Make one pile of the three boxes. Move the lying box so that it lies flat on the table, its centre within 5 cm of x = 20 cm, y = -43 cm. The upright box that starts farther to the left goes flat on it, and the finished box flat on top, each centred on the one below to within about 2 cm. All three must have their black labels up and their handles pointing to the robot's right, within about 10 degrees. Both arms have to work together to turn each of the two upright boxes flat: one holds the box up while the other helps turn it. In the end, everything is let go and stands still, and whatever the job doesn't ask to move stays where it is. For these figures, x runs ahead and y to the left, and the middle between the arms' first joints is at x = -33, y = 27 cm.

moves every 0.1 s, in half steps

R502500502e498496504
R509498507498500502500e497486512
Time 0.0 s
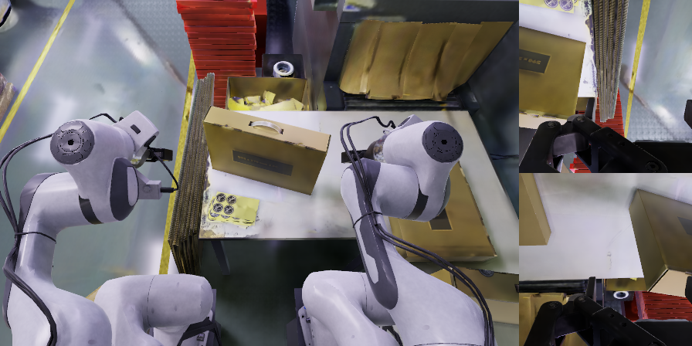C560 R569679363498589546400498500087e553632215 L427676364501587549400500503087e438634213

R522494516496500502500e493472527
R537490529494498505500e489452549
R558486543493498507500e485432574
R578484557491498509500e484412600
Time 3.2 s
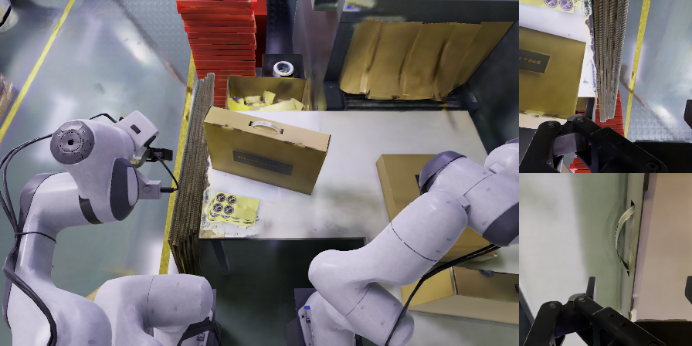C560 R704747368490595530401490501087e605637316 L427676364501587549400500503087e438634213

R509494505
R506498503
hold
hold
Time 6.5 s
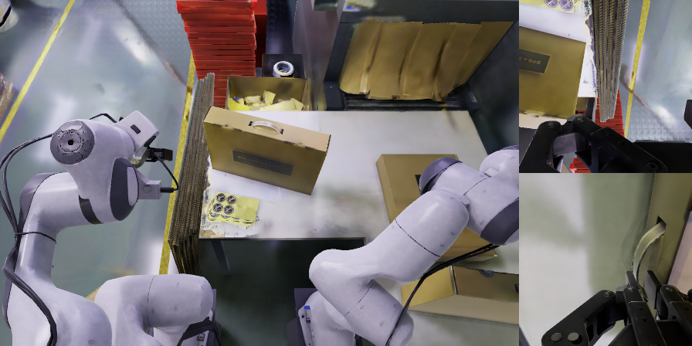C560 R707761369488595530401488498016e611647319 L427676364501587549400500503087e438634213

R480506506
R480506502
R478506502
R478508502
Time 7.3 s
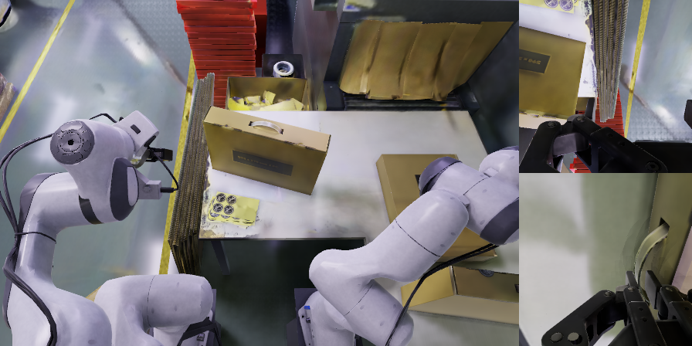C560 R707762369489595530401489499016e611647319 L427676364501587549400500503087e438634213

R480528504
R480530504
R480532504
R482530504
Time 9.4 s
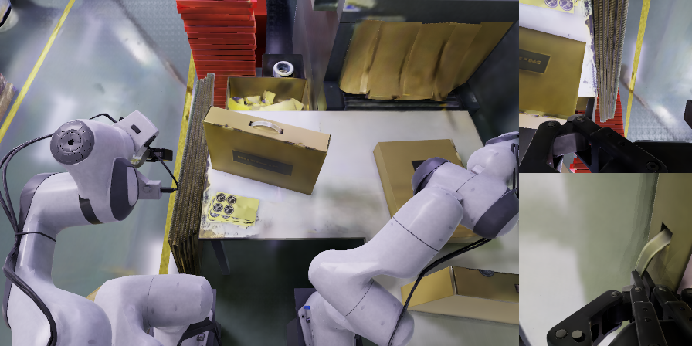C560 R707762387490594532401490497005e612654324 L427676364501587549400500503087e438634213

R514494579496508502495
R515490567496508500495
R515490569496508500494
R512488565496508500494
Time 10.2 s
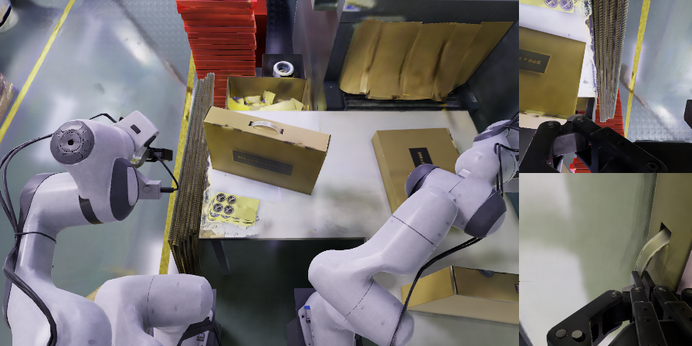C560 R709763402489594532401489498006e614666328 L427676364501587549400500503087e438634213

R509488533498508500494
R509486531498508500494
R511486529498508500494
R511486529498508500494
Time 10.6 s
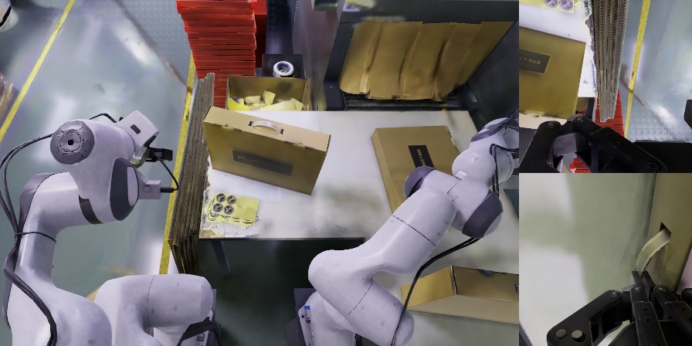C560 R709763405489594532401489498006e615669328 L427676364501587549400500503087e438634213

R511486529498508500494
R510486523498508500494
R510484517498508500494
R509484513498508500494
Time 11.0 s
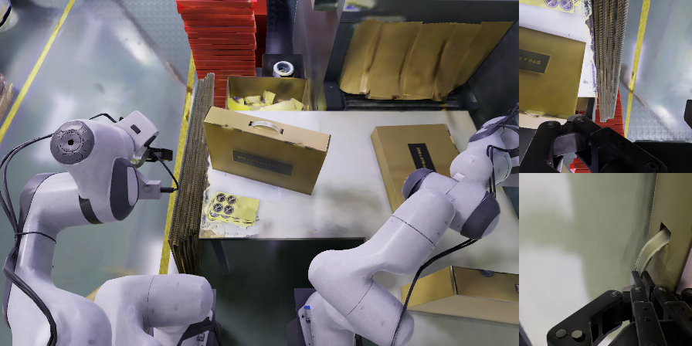C560 R709764407489594532401489498006e615672328 L427676364501587549400500503087e438634213

R509484509498508500494
R509482509498508500494
R509482507498508500494
R507484507498508500494
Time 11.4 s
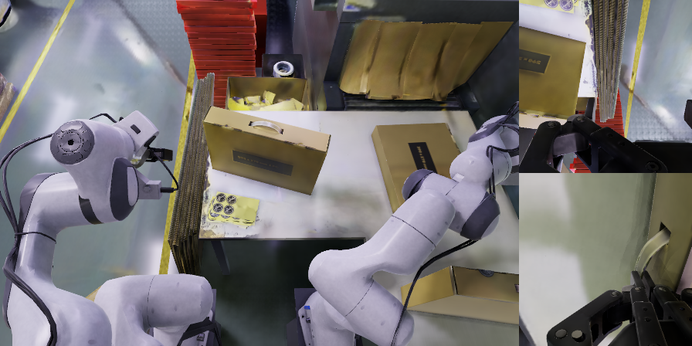C560 R710763408490595531401490499006e616673328 L427676364501587549400500503087e438634213

R504490504498506500494
R500496502
hold
hold
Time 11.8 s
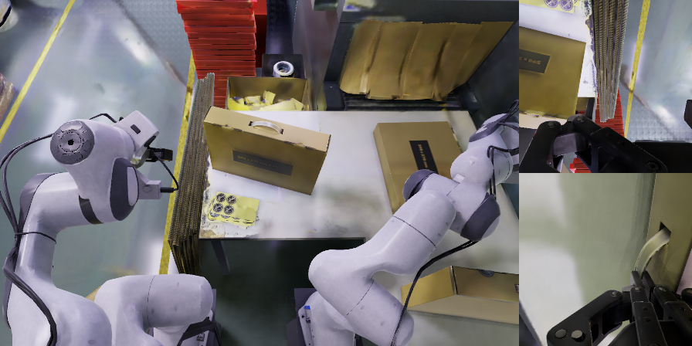C560 R710761408491595531401490502006e616673328 L427676364501587549400500503087e438634214

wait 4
R498508500 L501502506500500498500
R498514500 L501506514498500496500
R500518500 L501514532495502492500
R500520502 L503518548493504487500
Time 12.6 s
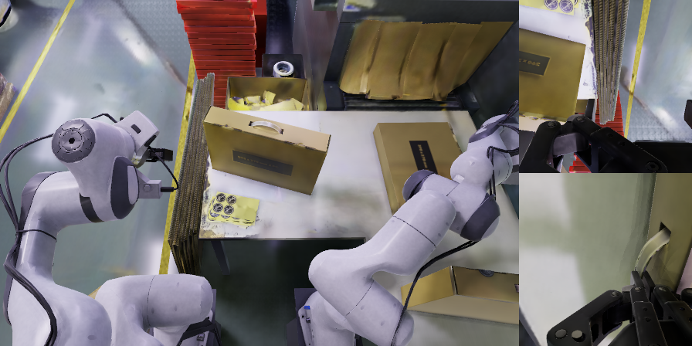C560 R710763408490595530401489502006e616674328 L426677365502588547400501502087e438632216

R504516504502498500514 L505524572492504481500
R508510503502498500511 L506526588490508477500
R508504503502498498511 L508528600488508475500
R506504501 L506530604486508475500
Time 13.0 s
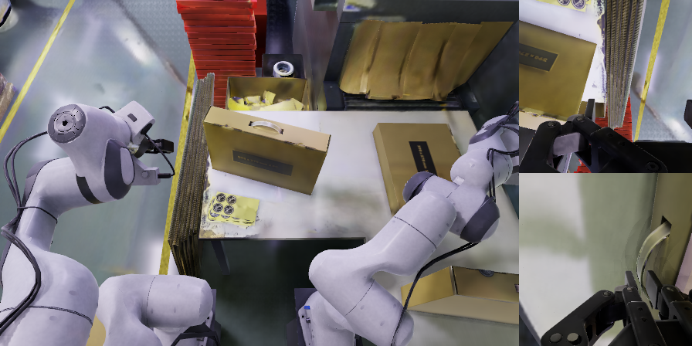C560 R711762408490594531401489503017e617675327 L427682374512589543401512504087e433623227

R502500500 L504530608486508475500
R500494496 L502530608486508475500
R499474494 L502530608488508477500
R499454490 L500530608488508477500
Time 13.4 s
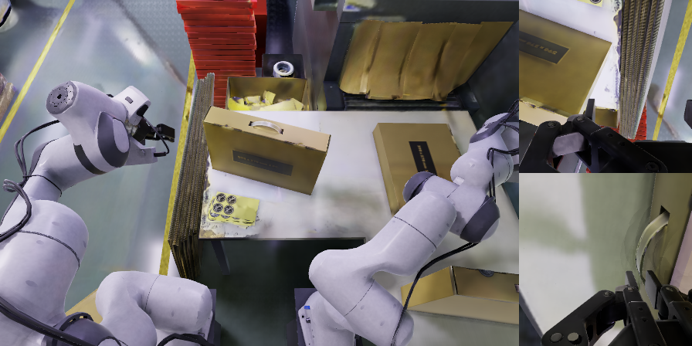C560 R711760410491594532401489503016e617674327 L428688386525590535403525506087e427613245

R489430487498496500540 L500528604490508479500
R480414482496496500540 L500526600490506481500
R478426478496496500540 L500520582490506485500
R461432472494496499540 L501516574490506485500
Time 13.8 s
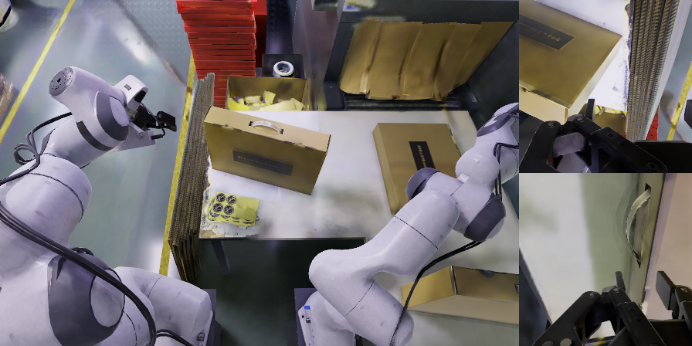C560 R711747412491593534401489503042e615668327 L428693398534589531406534506087e426608263

R445438467492496499540 L503514568490508485500
R432440464492496499540 L504512566490508483500
R420438464492496499531 L502514564490508485500
R416438458494496499522 L502514564490508485500
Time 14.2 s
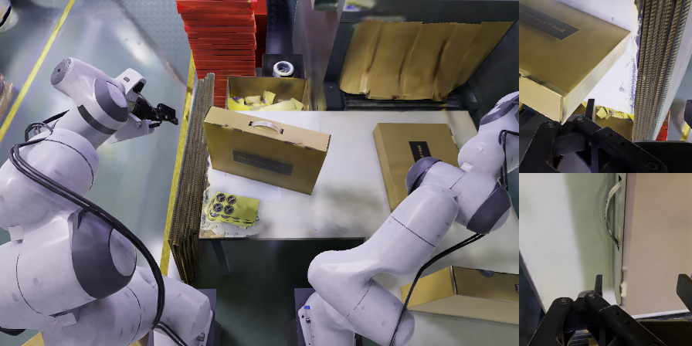C560 R704736412490594533401488502079e610656327 L428696406541587526409541505087e428607276

R413440454494496499513 L504514566490508485500
R429458455496496496500 L503508554493506489500
R427462455496492496500 L503510554495506488500
R425462455497490494500 L503510556495506486500
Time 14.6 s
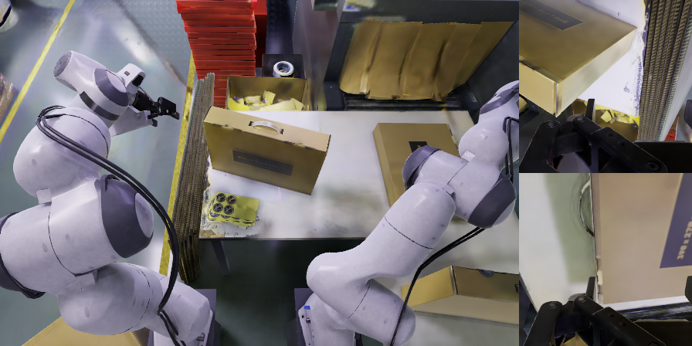C560 R696727411489594532401488501087e603645326 L429699412546586523411546505087e431607287

R419458456497488494500 L504512558492508485500
R432468458497488494500 L501508550495508488500
R426466457499484494500 L501510552493508491500
R424466457499480492500 L501512556493506489500
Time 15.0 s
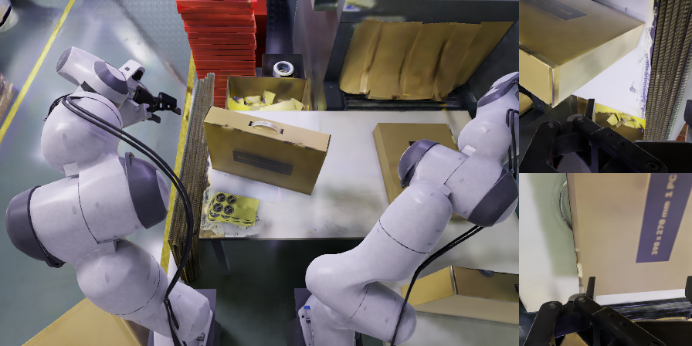C560 R686718409488594531401488497087e595635323 L430702419552583519415552505087e435609300

R415462456499478492500 L500512558493506487500
R428472459499482492500 L497510549495506488500
R426468459501480492500 L495514551495506488500
R424468457501480492500 L497512553495508486500
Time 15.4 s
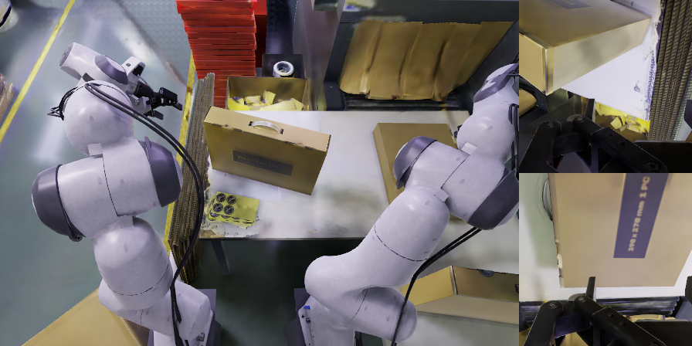C560 R676710408487595530401490490087e589627319 L430704425557581515418557504087e438613310

R418464458501478492500 L500512558494508484500
R430474461501480492500 L499510550495508486500
R426470461501480492500 L499514552495506486500
R424470459503478492500 L501514556495506486500
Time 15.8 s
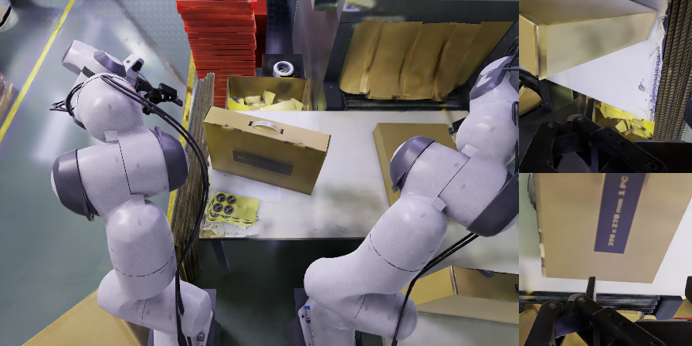C560 R668704407487595529402491484087e584621314 L430707430561578512421561503087e439618319

R418466460503476492500 L502514560494508484500
R432476462503480494500 L501510550495508486500
R428474463503480494500 L501510552495508486500
R424472463501478494500 L501510554494506484500
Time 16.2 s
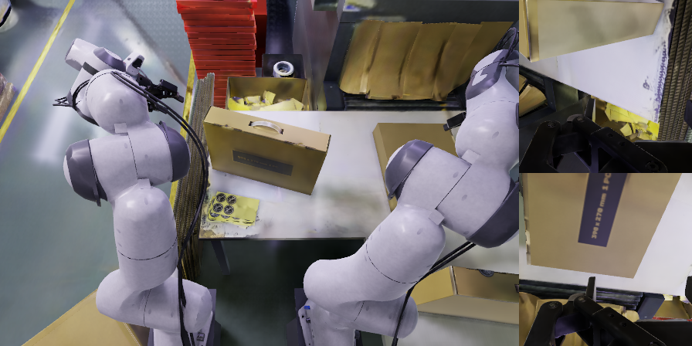C560 R658695405487595529403494476087e578615307 L430710438566574508425566503087e437626330

R416468464501476494500 L502510558494506484500
R426476467502478496500 L501508548493504487500
R420474466502478496500 L501508548493504487500
R418472464502478496500 L503506550492504485500
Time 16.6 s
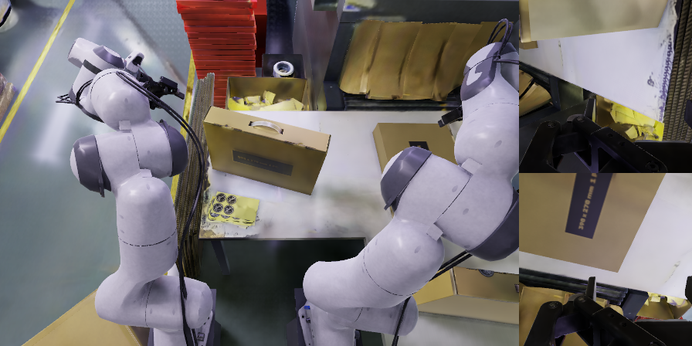C560 R649688404487595528405497468087e573612301 L430713444570571505429570502087e434634337

R410468462502476496500 L505506554492504483500
R422478467502480498500 L502504544492502485500
R417480468502480500500 L501502536492502485500
R412482466500478500500 L503498530494502482500
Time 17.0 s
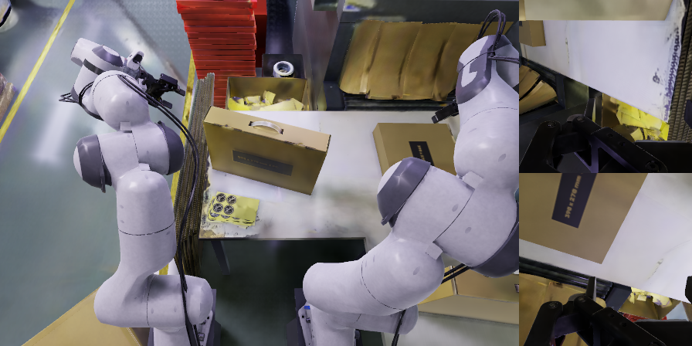C560 R640681403487595528408499462087e570609295 L430715449574567503433574501087e430641342

R404480467500476498500 L505492528494502478500
R423490471500480498500 L504490522496502482500
R417498472502480498500 L506488516496500482500
R411508472500478500500 L507484507498500480500
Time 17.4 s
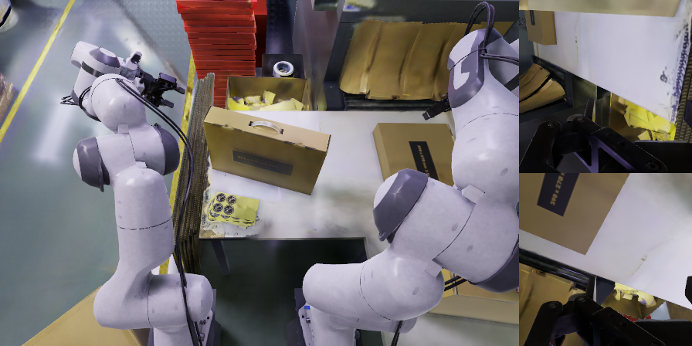C560 R628675402485595527412500453087e566607288 L431716451579561502439579500087e426647345

R399512472500474500500 L510478503498498478500
R389520475500472500500 L510478499500498476500
R385524475500472500500 L510476497499498474500
R385530475502472500500 L510476495499498474500
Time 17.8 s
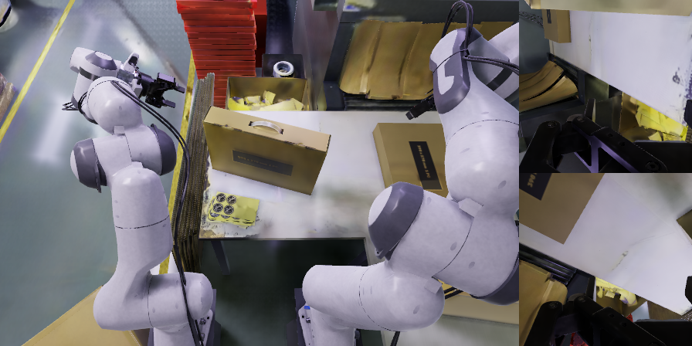C560 R614674402482595525417499445087e563606283 L432715451585553503447585499087e424649346

R413532474502476500500 L508480495500498478500
R415532474502476500500 L507480493500498478500
R415534476502474500500 L509480491500498478500
R404534479504472500500 L511478489500498476500
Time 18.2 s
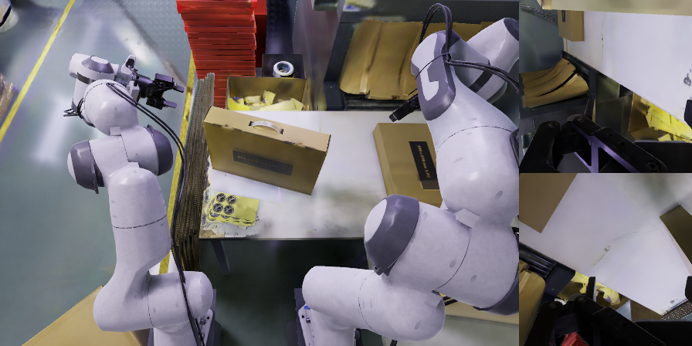C560 R603674401480595523421498439087e561606279 L432715451588547504453588499087e422650346

R420532482504474500500 L511480489500498478500
R418532482504474500500 L511480489502498478500
R416532482506474499500 L511478489502496476500
R406534483506472501500 L511478489503496474500
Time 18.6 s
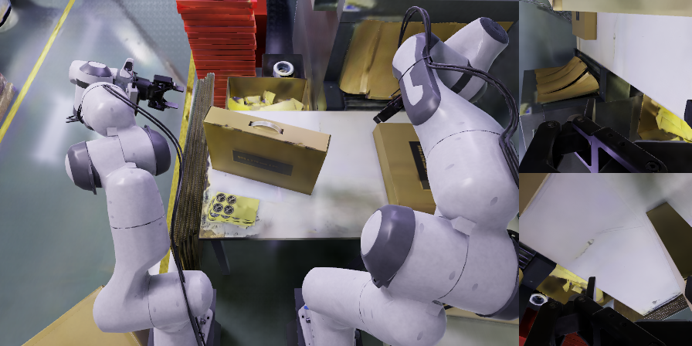C560 R589676401478595520428498431087e559606276 L433714450592539505461592497087e420650346

R420532486506474501500 L509480489504498478500
R416532486506474501500 L509480487504498478500
R414532486506474501500 L509478487504498478500
R402532487508472503500 L509476485504498476500
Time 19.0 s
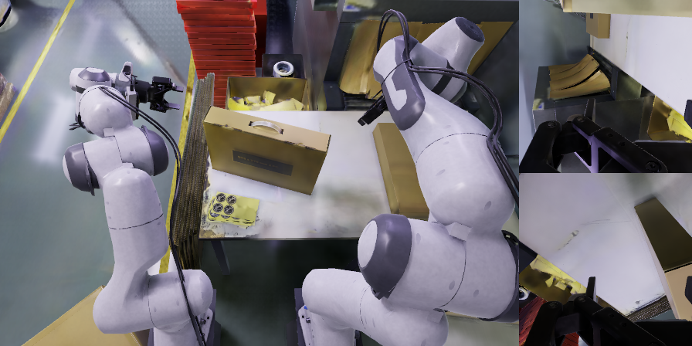C560 R577677400476596518435498424087e558606274 L434713449595531507469595497087e419651346

R418530488508476503500 L509478487504498480500
R416530488509476505500 L507478487504498478500
R412530488509474505500 L509478487504498478500
R403530489507472507500 L509478487505498473500
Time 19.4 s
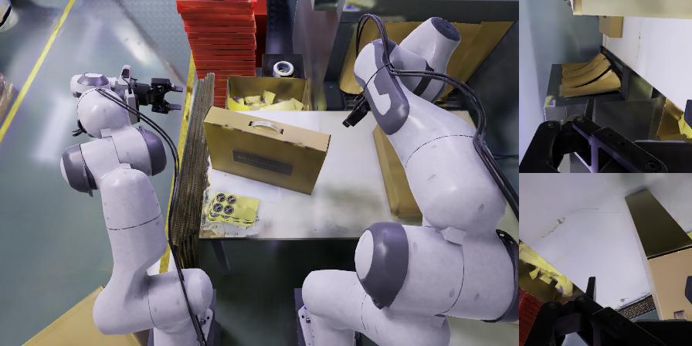C560 R567678400475596516441498419087e557606273 L435712449597525508476597497087e418651345

R417530490507476507500 L507480487504498478500
R415530490507476507500 L507480487504498478500
R413530490509474507500 L507480487504498478500
R403530489509472507500 L507476487506496475500
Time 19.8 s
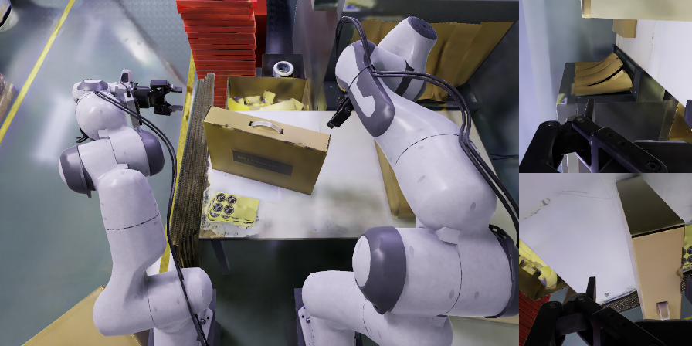C560 R553679400473595513450498413087e556606273 L436711447598515509485599497087e417651345

R419528490507476505500 L505478489506498479500
R417528490507478505500 L505480487506496477500
R415530492507476507500 L505478487504496478500
R405532493507476507500 L507478487504496476500
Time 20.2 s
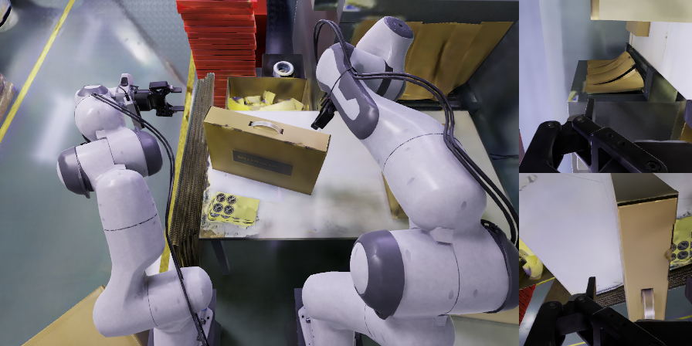C560 R541680400472595511458499409087e555606273 L437710447599507511493600497087e415652345

R423532493507478507500 L505480487504498478500
R422538500505482508500 L505480487506498477500
R418542506505484508500 L505478487506496477500
R409546513505484508500 L505478487506496475500
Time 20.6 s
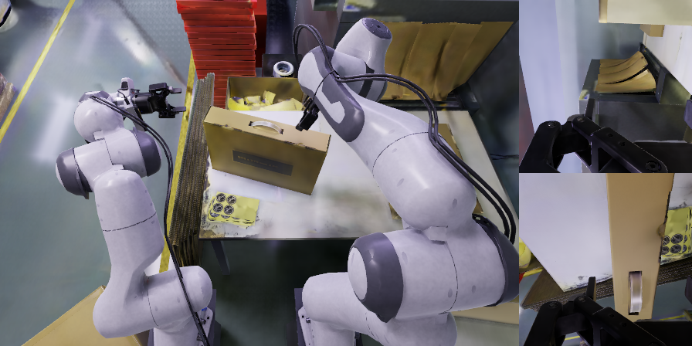C560 R529681400471595511465499406087e554606274 L437709446599499512501600497087e414652345

R425544511503486506500 L503480488504496480500
R431544513503490506500 L503480490504498480500
R441540516503494506500 L501480490504498482500
R443536518503496508500 L501480492504498483500
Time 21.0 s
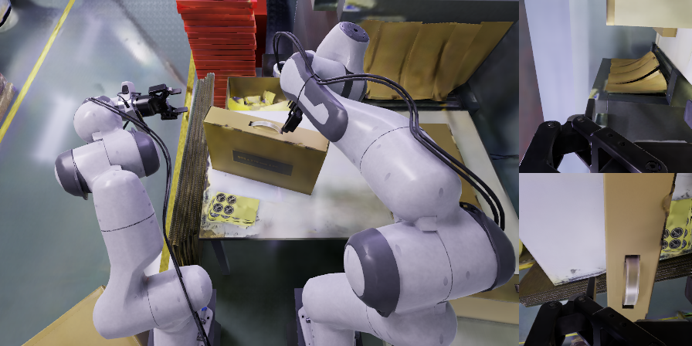C560 R520685401470595510469500405087e553606277 L438708445599492513508600498087e413653345

R447534517503496508500 L501482492505496485500
R453530517501496506500 L501482492505496485500
R467526513501498506500 L499482492505498487500
R471524513501498506500 L499482492505498489500
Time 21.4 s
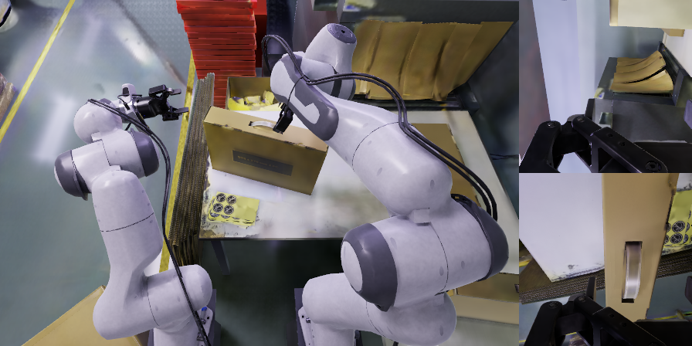C560 R514687403470595510469500405087e552606279 L438708444598488513512599498087e413653345

R475524512503498506500 L499482492505498489500
R475524512503498506500 L499482492505498489500
R473526511503498506500 L499486494503498492500
R473526511501498506500 L499490494501498494500
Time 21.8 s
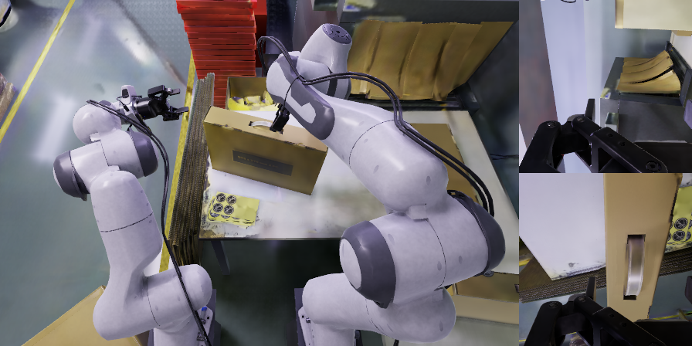C560 R512687404470595510469500405087e552606280 L438707444598485514516599499087e412653345

R475526508501496506500 L500492496
R481524508501496506500 L500492496
R485522508501498506500 L500492498
R488520505503498506500 L500494498
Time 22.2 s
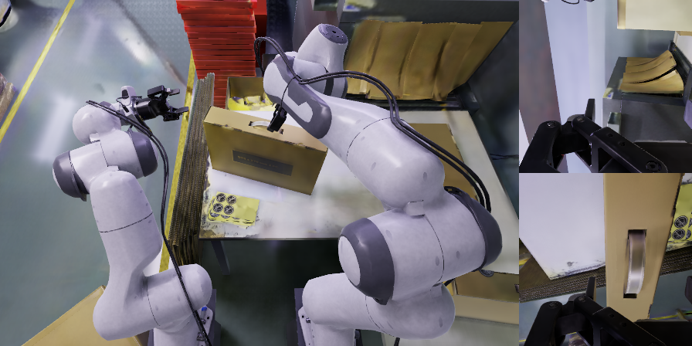C560 R510688404470595509469500405087e552606282 L438706444597483514517598500087e412653344

R490518505503498506500 L502494498
R490518503503498506500 L502496498
R490518503501498506500 L502496498
R494518501
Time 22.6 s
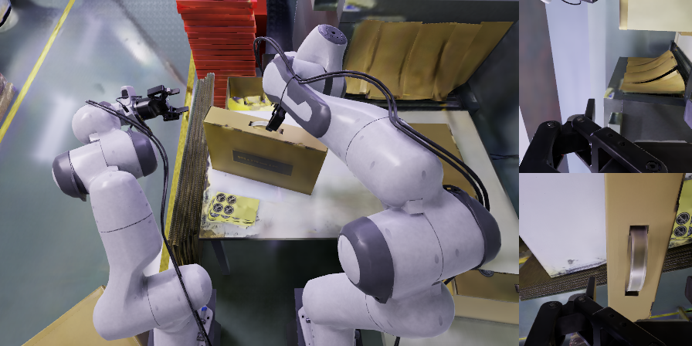C560 R509688405469594510469500405087e552606282 L438706443597482514518598500087e412653344

R498516498
R504512498
R506506495
R504500496
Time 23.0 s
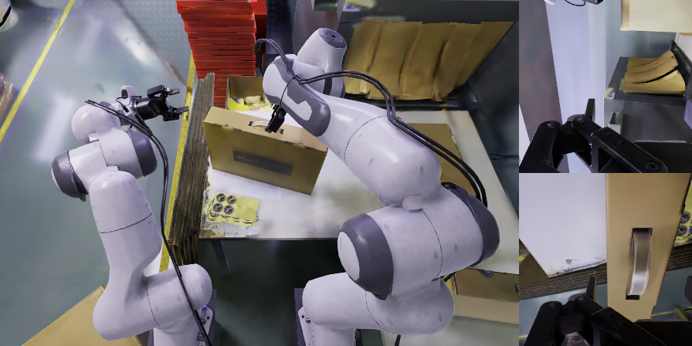C560 R509691405467594509470499405087e552606283 L438705443597482514518598500087e412652344

R502498496
R502496496
R502496496
R502496496
R502496496
R502496496
R502498496
